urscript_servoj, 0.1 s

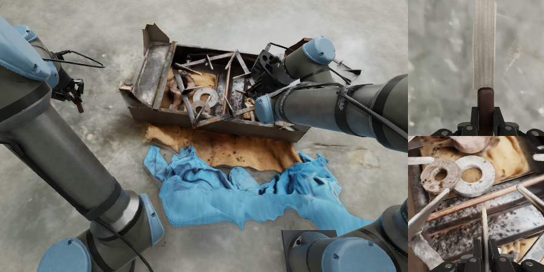R joints -71 -113 -122 -15 111 -42, 556 -154 139, 22 45 -87, 90 -44 0, 11. L joints -56 -123 -101 -48 91 7, 573 534 81, 0 0 -100, 46 -89 0, 18. Camera 56 7 838, 42 1 -91, 0 -100 -1
servoj([-1.2477, -1.9637, -2.1289, -0.2638, 1.9325, -0.7302]) # right
rq_move(224) # right
servoj([-0.9737, -2.1392, -1.7698, -0.8293, 1.5887, 0.1230]) # left
rq_move(203) # left

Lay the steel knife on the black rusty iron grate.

rq_move(255) # right
servoj([-1.0212, -2.0325, -1.7780, -0.9270, 1.5874, 0.0756]) # left
rq_move(255) # left
